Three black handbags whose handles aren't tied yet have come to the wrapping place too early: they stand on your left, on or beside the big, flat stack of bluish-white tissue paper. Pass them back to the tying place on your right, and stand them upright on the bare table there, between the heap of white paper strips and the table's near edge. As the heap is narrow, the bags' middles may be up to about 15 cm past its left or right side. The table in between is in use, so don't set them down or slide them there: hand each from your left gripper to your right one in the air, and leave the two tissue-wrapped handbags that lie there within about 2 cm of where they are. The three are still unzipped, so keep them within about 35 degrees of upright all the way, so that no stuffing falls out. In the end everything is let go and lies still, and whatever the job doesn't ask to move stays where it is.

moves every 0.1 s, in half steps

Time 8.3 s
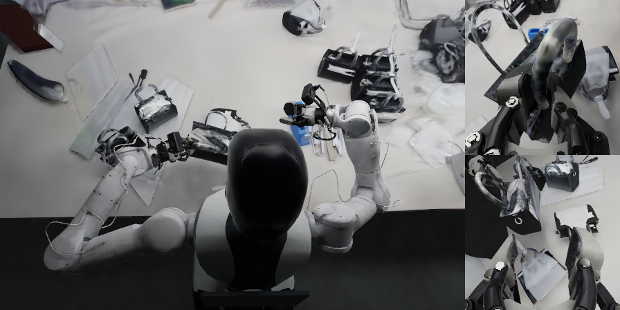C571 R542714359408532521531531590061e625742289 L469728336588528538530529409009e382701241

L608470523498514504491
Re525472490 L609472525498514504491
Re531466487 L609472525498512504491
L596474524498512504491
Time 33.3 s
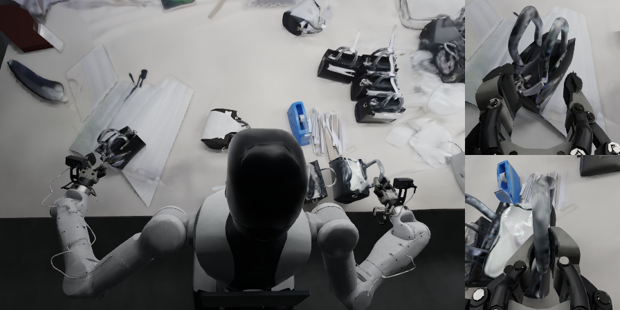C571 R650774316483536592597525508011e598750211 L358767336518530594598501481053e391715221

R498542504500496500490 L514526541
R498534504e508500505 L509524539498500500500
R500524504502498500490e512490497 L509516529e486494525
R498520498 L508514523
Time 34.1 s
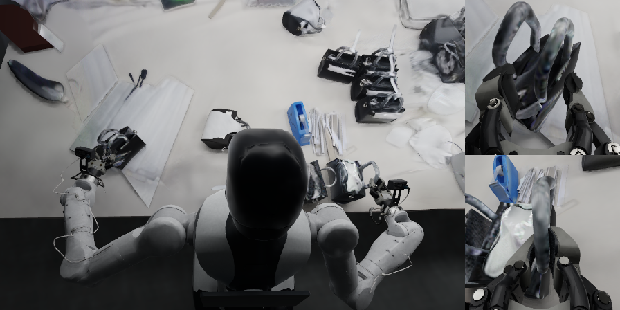C571 R650782317481535592596524511011e600750211 L361773346518531593598501480053e387716230

R498510496 L501504508
R500510498 L501506510
R500506500 L503506512
R500504500e513482491 L503506512
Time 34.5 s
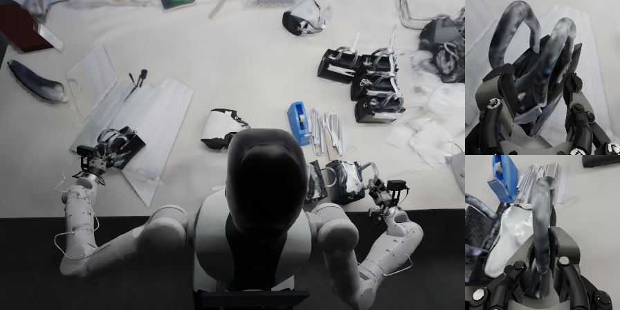C571 R650783317481535592596524511011e601748211 L361774348518531593598501480053e386716231

Re519474488 L501502508
R498506496498498500540 L500500502500500498460
R498504498498498500540 L500500500500500500460
R500504498498500500534 L500500500500500500460
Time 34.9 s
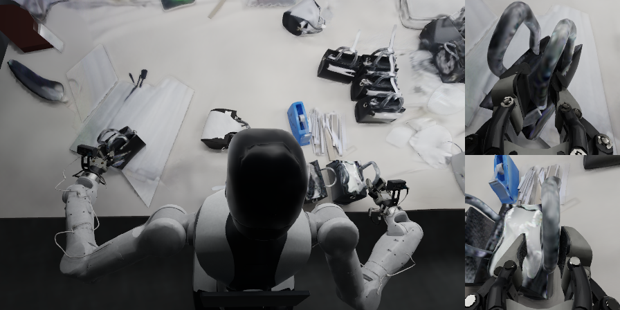C571 R650783317480535592596524511043e603745209 L361774349518531593598500481018e386716232

R502506498498500500515 L500500500500500500479
R500506498 L502500500500500500486
R500504498 L502500500500500500487
L502500500500500500488
L502500500500500500488
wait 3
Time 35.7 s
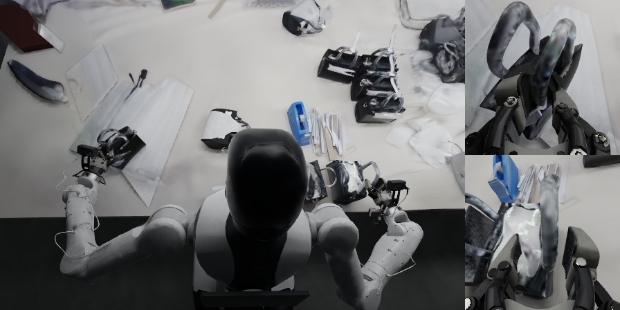C571 R650784316480535592596525511052e603745209 L361774349518531593598501481013e386716232

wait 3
R501492490 L500486500
R504482480 L498472500
R509464465 L498446502
R510452457502500500500e507442463 L498426504
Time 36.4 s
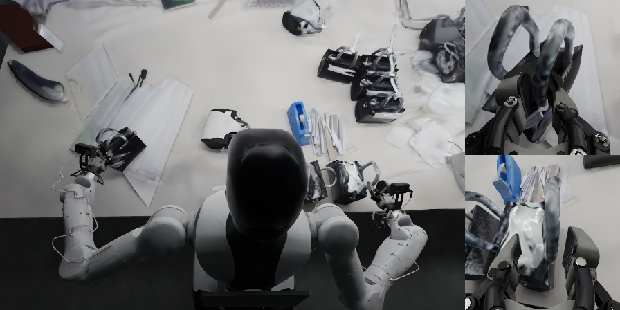C571 R651779312480534592596525512052e603741206 L362769348519533593598500480012e387715229

R511426465508500499500e513430463 L517414507504504500490
R506408477510498501500 L533414505502508500490
R496400496512494501500 L559420505502512500490
R491402507512492501500 L575426505502516500490
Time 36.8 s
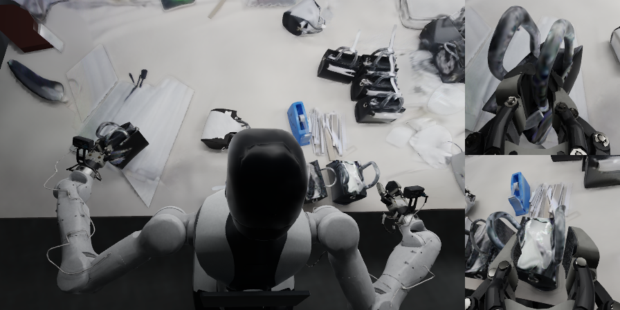C571 R651761309477527594595526516052e606729200 L371755349525533591597499474012e389712224

R472420527510490501500 L587432504500520500490
R456438542506490499500 L589432504500520500490
R435456562502488500494 L593436504502520500490
R426468575498486498494 L593440506502520500490
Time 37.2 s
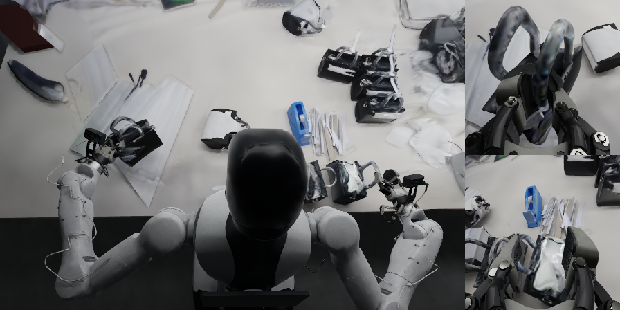C571 R642749318471524593594525523049e610723201 L389743349538535586592498460012e390709221

R416472576500482498492 L595446506500520500490
R412474570500478498495 L597450508500522500490
R409472564502476496500 L601458509502524500490
R405468559502474496500 L601464509502524500490e490510521
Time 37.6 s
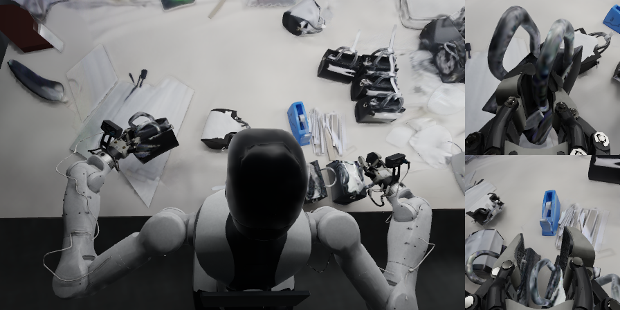C571 R624744332458525587590524537043e618722206 L409736350551536578584498446012e388707223

R400466549504472496500e536516539 L603470509502526500490e488512527
R397466543505468493500e536520545 L605468511504526498490
R397462539507468493500 L607474511502526498490
R395460533507466493500 L607480509502526500490
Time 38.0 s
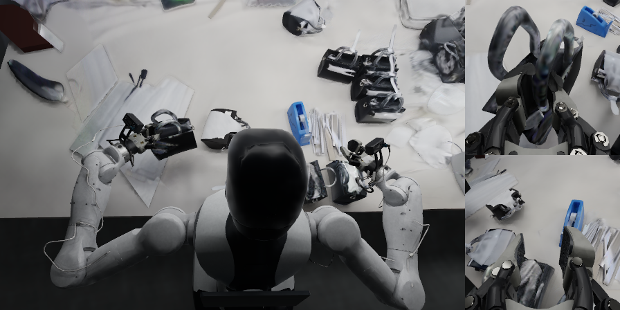C571 R604738341441525576580518557043e626724216 L431732351565536567573497431012e385707231

R390462530505464492500 L607480509502528500490
R392462532505464492500e549504576 L607478511502528498490
R392462530507464491500e548502586 L607476511502526498490
R392460532507464493500 L607478509502526500490
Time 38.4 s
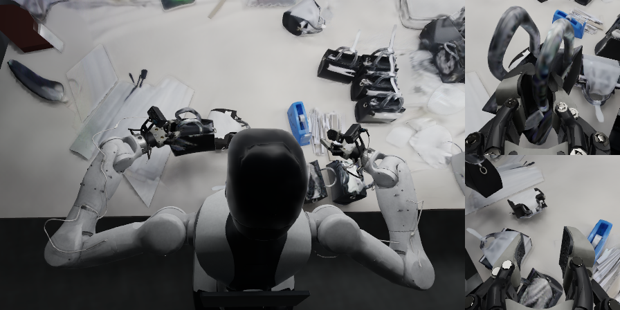C571 R582731347425527560564512576043e636722231 L452729352576536554558497419012e381702244

R392460530507464493500 L609478508502528500490
R394464529507464491500 L609478508502528498490
R394464531505464492500 L605480511502526498490
R394464531505466492500 L603480511502526500490
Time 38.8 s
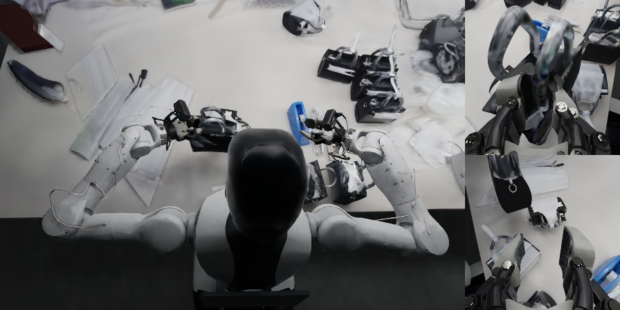C571 R560724353413530540543505590043e643711255 L474726353586536537541497409012e380694263

R396464531505466492500 L605480511502526500490
R396466529505464492500 L605478511502526498490
R408470526505468492500 L593480510500522498490
R416474523505472493500 L583482511500520500490e542452585
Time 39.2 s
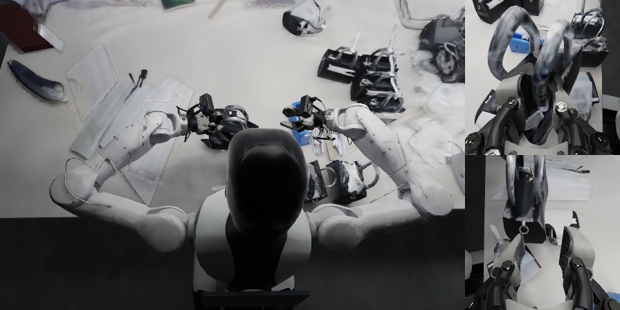C571 R540718359408534520521500598043e641696279 L495723354591536521524497403012e385687282

R437478520504480496500 L561484511502514500490e535460561
R455484514502486496500e472460551 L543486510504510500490
R479490508502494500500e486476523 L521490508
R494494503 L508490505
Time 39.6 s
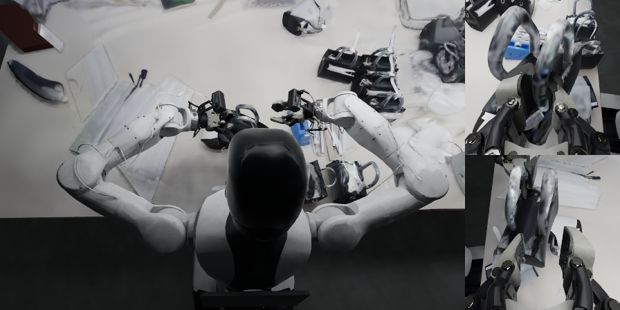C571 R533716361407535512512498599043e637689289 L502722355592536516518497402012e390682291

L501490506
R500496502 L501490506
L501490506
L501490506
L500492504
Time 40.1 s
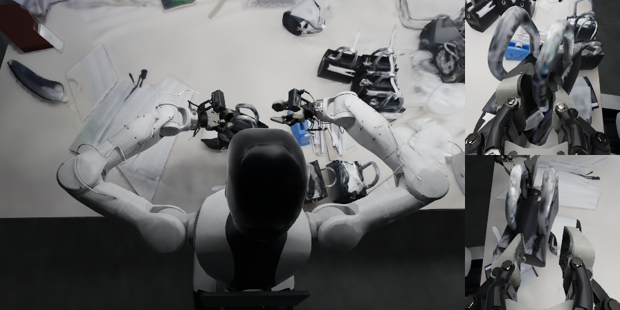C571 R533715361407535512513498599043e637689289 L502722356592535516518498402012e390682291

L500496502
hold
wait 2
R480512504494498503500
R462524507491496507500
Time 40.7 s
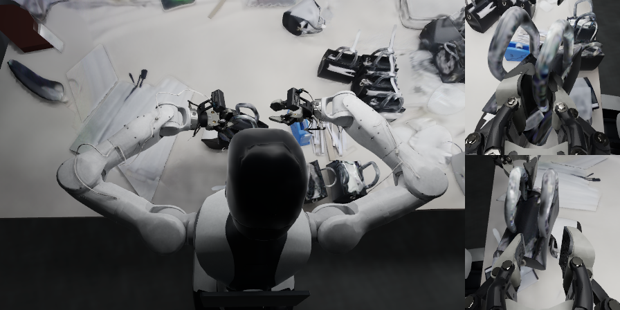C571 R530716362406533511512500599043e635689291 L502721356592535516518498402012e390682291

R454534506489496507500
R460530505490498505500
R470522503494498503500
R474516502
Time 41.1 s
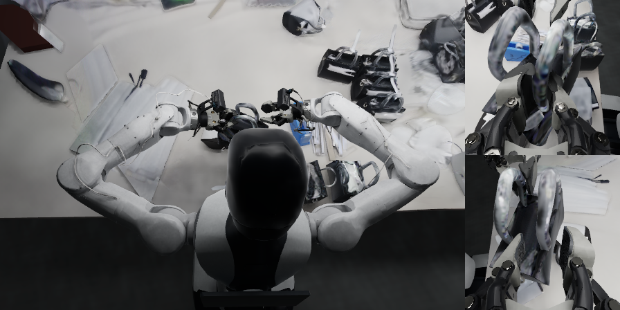C571 R523721363405531508510505599043e632689297 L502721356592535516518498402012e390682291

R476510502
R478506500
R482506500
R488504499
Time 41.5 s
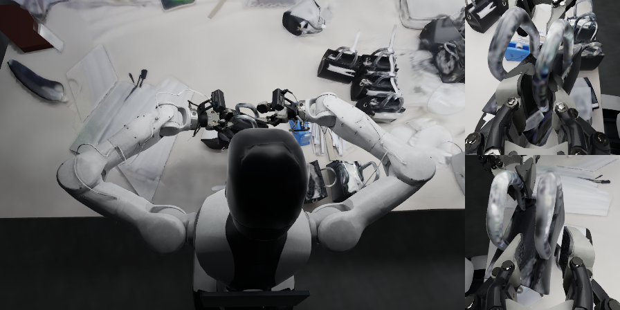C571 R519722363405531508510506599043e630688300 L502721356592535516518498402012e390682291

R490504499
R488502499
R486504499
R486504499
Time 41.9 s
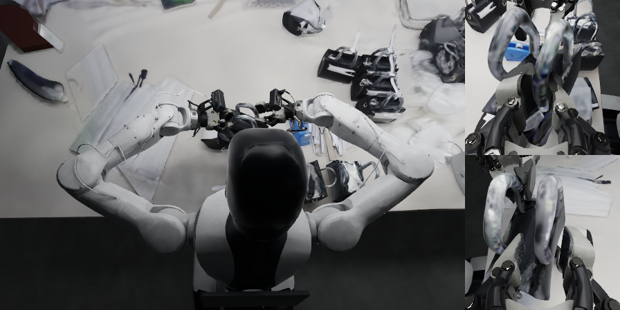C571 R517723364405531508510506599043e629688301 L502721356592535516518498402012e390682291

R492504499500498500460
R496500500500500500460
R498500500500500502471
R498500498500500502482
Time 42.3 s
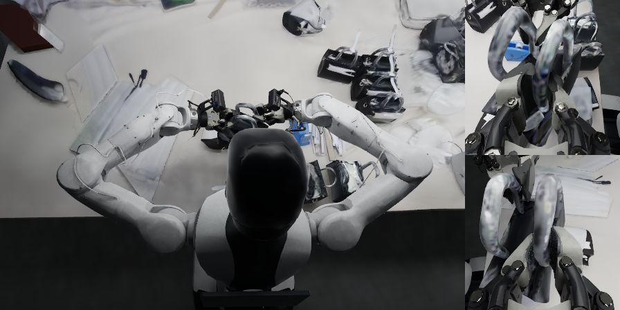C571 R516723364405530508510505599017e629688302 L502721356592535516518498402012e390682291

R500500496500498500484
R500498496500498500485
R500500496500500500485
R498500498
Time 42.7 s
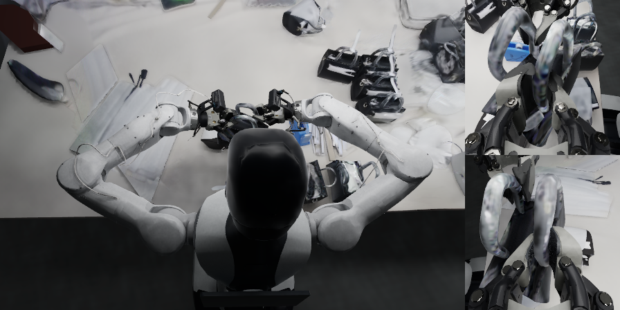C571 R516723364405530508510505599016e629689301 L502721356592535516518498402012e390682291

hold
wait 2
L500500500500500500537
L500500500500500500537
L500502500500500500528
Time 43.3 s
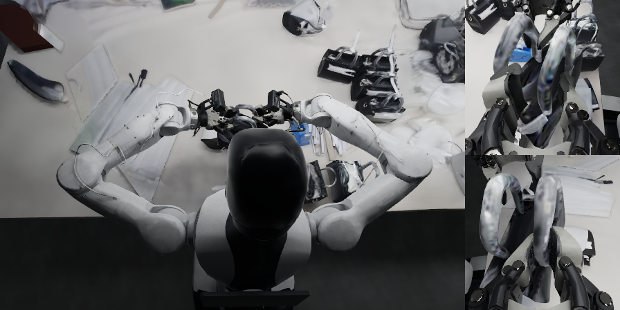C571 R516724363405531507509505599016e629689302 L502720356592534516518498402043e390682291

R502496504 L500504498498500500509
R502496504 L500506498
R502496504 L500506498
R502496502 L500504498
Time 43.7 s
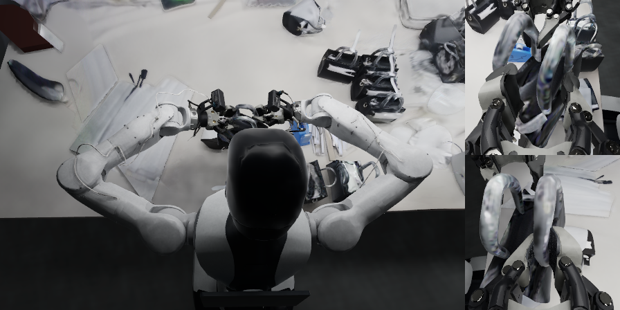C571 R516724363405531508510505599015e629689302 L502721356592534516518498402048e390682290

R500496502
L471492494
L445480489
R518500504500504500490 L425468491
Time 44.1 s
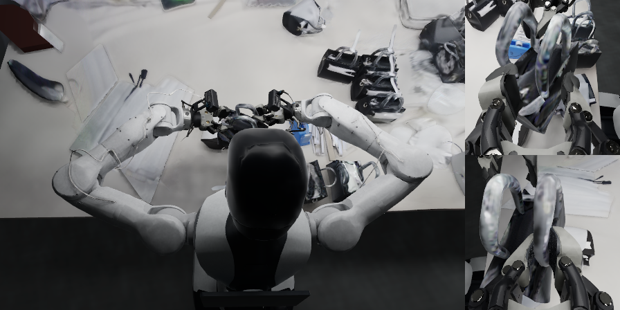C571 R517723364405530509511505599015e630689300 L495719354592535515518497402048e387683285

R539500507500510500490 L419466489
R567502512500518498490 L429470494
R585502513500522496490 L444474497
R604500517502526496490 L470484497
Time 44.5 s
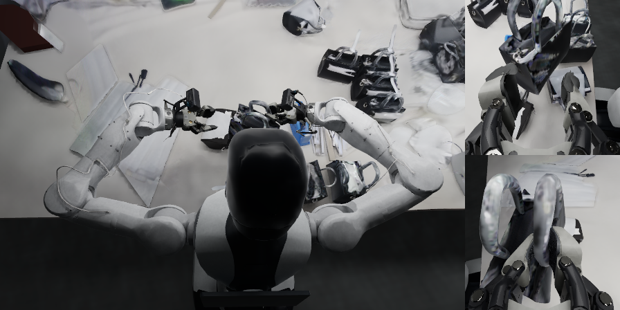C571 R531723366408532521524505597015e636692290 L482714352592535516518497402048e383686276

R612498518502528498490 L490492501
R616498520502530498490
R616498518502532496490
R614498518502532496490
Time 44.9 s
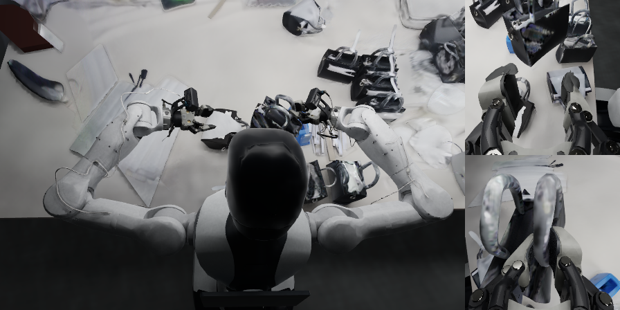C571 R555723370415534541544503590015e643699274 L481713352592535516518497402048e383686275

R614498518502530498490
R616498518502530498490
R618496520504530498490
R616494520504530498490
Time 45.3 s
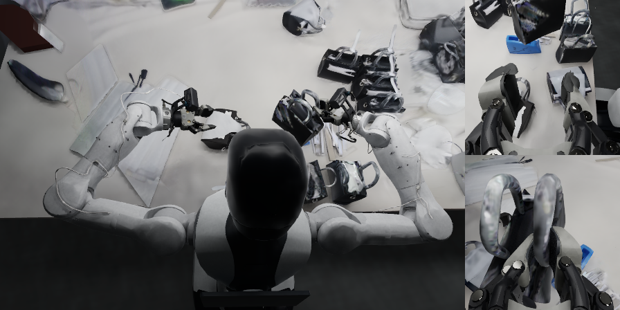C571 R578723374426534558562501578015e644708261 L481713352592535516518497402048e383686275

R618496518502532496490
R617498512502530496490
R615500506502528498490
R614504498502526498490
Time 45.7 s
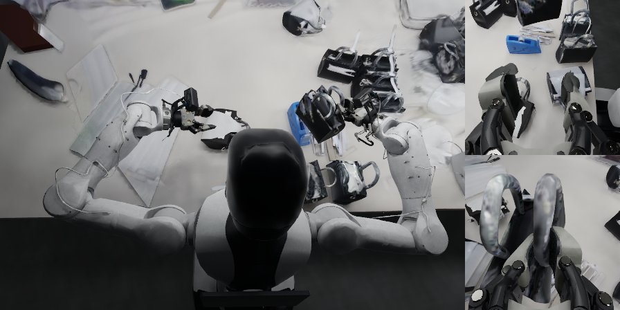C571 R602723376441535573577499564015e643714253 L481713352592535516518497402048e383686275

R616506492502526498490
R615510484502524498490e485546463
R615512478502524500490e483546467
R612512474502524500490
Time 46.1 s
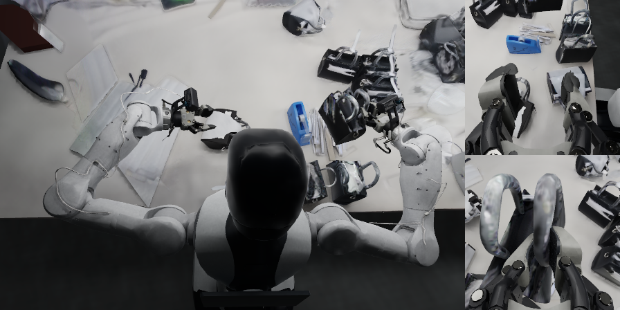C571 R626725372455535582587497549015e641722246 L481713352592535516518497402048e383686275

R612514472502522498490
R614512472502522500490
R616514472500522500490
R614514470500522498490
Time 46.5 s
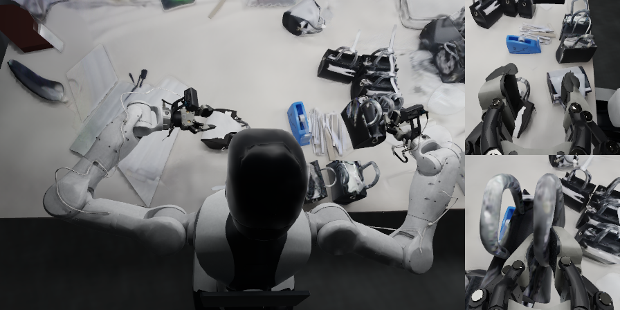C571 R649728366468535588594496535015e638726241 L481713352592535516518497402048e383686275

R614514470502522498490e490526495
R612516470502522500490e490526501
R610516470502522500490
R597522463500520500490
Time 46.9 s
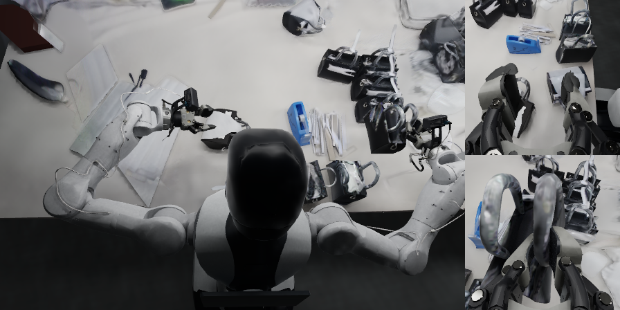C571 R671732360483534592598495520015e637730240 L481713352592535516518497402048e383686275

R585524456500518500490
R564536446500512500490
R551544439500510500490
R532556429500508502490
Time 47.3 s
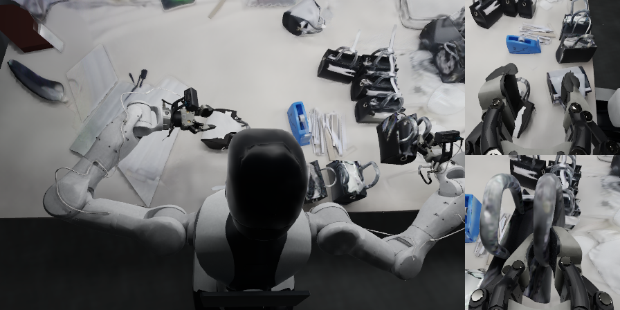C571 R684740348491534594599495512015e633734236 L481713352592535516518497402048e383686275

R515562420
R502570413498504502490
R498570410
R494572408496500502490
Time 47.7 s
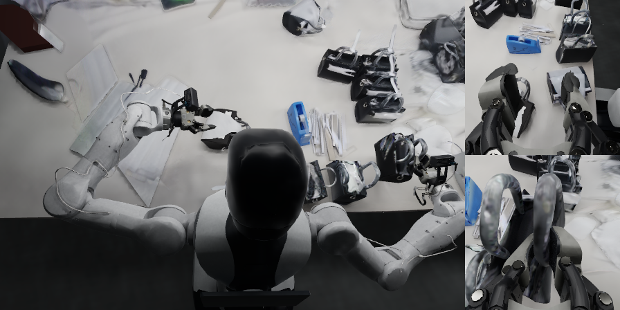C571 R684753331492533594600497509015e625740227 L481713352592535516518497402048e383686275

R494572408e488422413
R493586420492504505490
R492594434491506507490
R493564466499506508490e488492481
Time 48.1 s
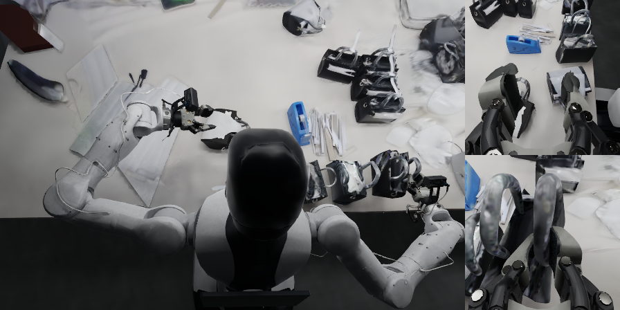C571 R684767317495533594600500506015e622733216 L481713352592535516518497402048e383686275

R494548482501506508490
R495532490
R496512496e500494496
R496500502e504490498
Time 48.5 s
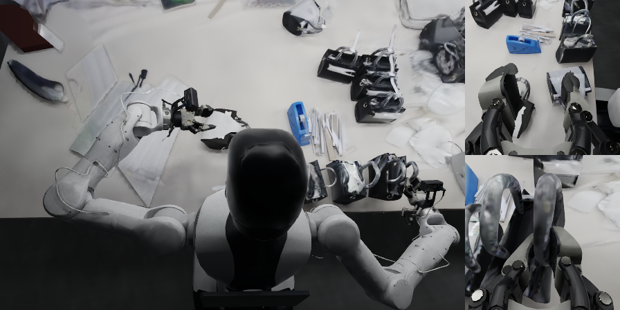C571 R684772315496533594600502503015e621732215 L481713352592535516518497402048e383686275

R494504501
R496504500
R496502502
R496502502
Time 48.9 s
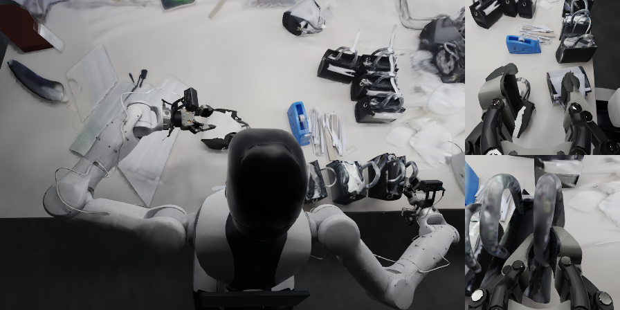C571 R683772316496533594600503504015e622732215 L481713352592535516518497402048e383686275

hold
hold
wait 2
R500518500498502500490
R500534500
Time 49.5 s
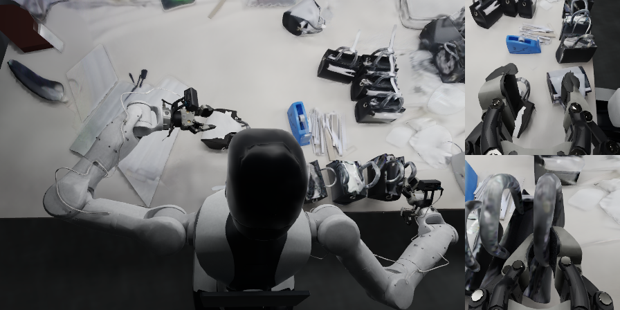C571 R683774316496535594600502503015e622732215 L481713352592535516518497402048e383686275

R500534500498502502490
R502518500e516470501
R502514502e522460498
R498524498494500501490
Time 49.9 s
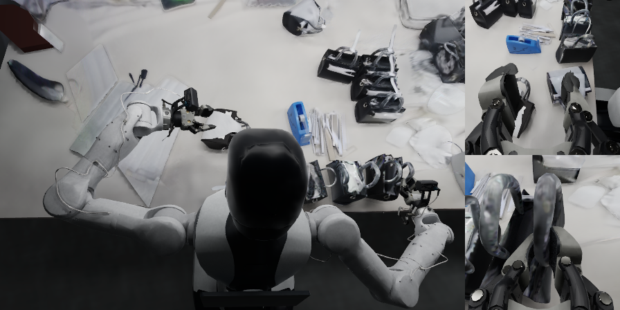C571 R683779316497535594600503502015e624729215 L481713352592535516518497402048e383686275

R499526494
R500514498
R500512500e514478505
R500506502e516470505
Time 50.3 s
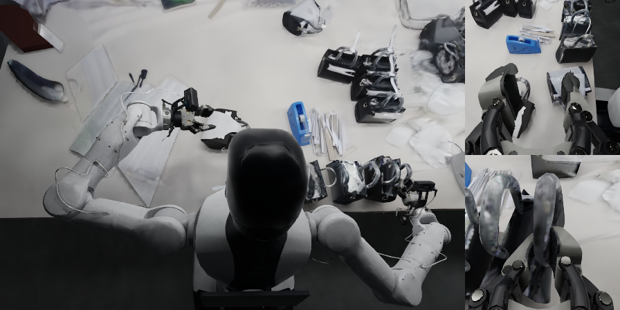C571 R683781316497536593600503502015e625727216 L481713352592535516518497402048e383686275

R500512498
R500514496
R502510498
R502506500500500500528e510484503
